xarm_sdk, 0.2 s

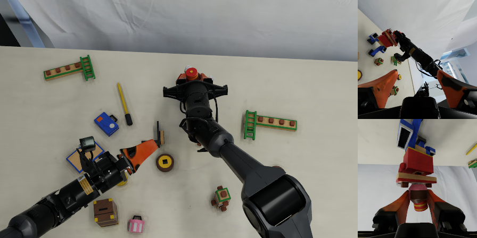R 524 -58 180, 87 6 -50, -7 100 0, 42. L 279 43 262, 62 -78 -1, -26 -22 94, 99. Camera -17 -42 989, 46 2 -89, 4 -100 0
right.set_servo_cartesian([523.8, -58.3, 180.0, -179.6, 60.3, -175.6])
right.set_gripper_position(355)
left.set_servo_cartesian([279.3, 43.0, 262.2, 90.7, -19.9, 38.1])
left.set_gripper_position(845)

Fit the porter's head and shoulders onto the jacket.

right.set_servo_cartesian([523.8, -57.2, 178.2, -179.6, 60.3, -175.4])
right.set_gripper_position(0)
left.set_servo_cartesian([279.4, 43.0, 262.2, 90.8, -19.9, 38.1])
left.set_gripper_position(850)
